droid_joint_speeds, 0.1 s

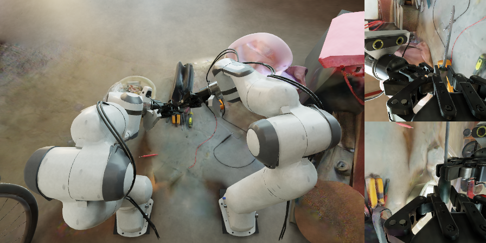R joints 18 0 -8 -138 72 112 -45, 428 25 243, -12 87 -47, -6 46 88, 23. L joints 4 -17 -10 -156 -83 117 43, 391 30 242, 12 -87 -47, -7 46 -88, 19. Camera -120 32 1117, 46 -1 -89, -1 -100 1

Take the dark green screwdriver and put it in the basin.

[-0.01, 0.01, -0.01, 0.02, 0.00, 0.00, -0.03, 1.00, 0.00, 0.00, -0.01, 0.01, 0.02, 0.00, -0.02, 1.00]
